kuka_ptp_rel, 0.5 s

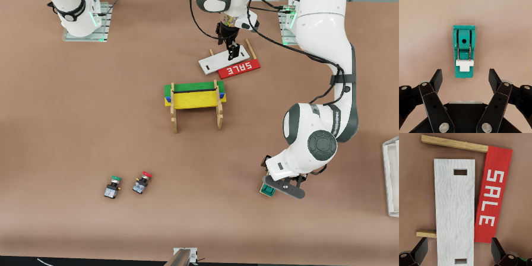R joints 58 42 22 -90 -26 126 -25, 183 140 79, 7 -5 -100, 90 43 4, 89. L joints -37 51 30 -76 -28 120 22, 708 312 95, 0 0 -100, -43 -90 0, 77. Camera 891 38 1033, -34 -1 -94, -1 100 0

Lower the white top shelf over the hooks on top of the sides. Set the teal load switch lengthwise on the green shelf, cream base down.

R: PTP_REL {A1 0.00, A2 -0.16, A3 -0.21, A4 -0.33, A5 0.33, A6 0.50, A7 0.06}
L: PTP_REL {A1 -0.04, A2 -0.09, A3 0.04, A4 -0.09, A5 0.04, A6 -0.02, A7 -0.04}
L: GRIP(77.0)
